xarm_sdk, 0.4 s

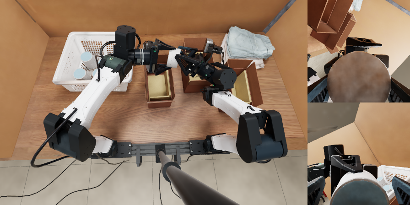R 326 -72 348, 44 84 33, 82 -22 -52, 91. L 318 -41 330, 10 -97 -22, 50 -14 85, 72. Camera -27 33 790, 34 -1 -94, -3 -100 0
right.set_servo_cartesian([325.7, -72.0, 348.2, -57.4, -51.9, -54.2])
right.set_gripper_position(850)
left.set_servo_cartesian([317.5, -40.8, 330.2, 104.3, 28.3, 12.9])
left.set_gripper_position(671)

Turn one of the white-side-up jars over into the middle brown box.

right.set_servo_cartesian([316.6, -66.0, 331.1, -58.0, -52.3, -53.4])
left.set_servo_cartesian([312.7, -40.1, 335.1, 103.7, 28.1, 12.3])
left.set_gripper_position(297)
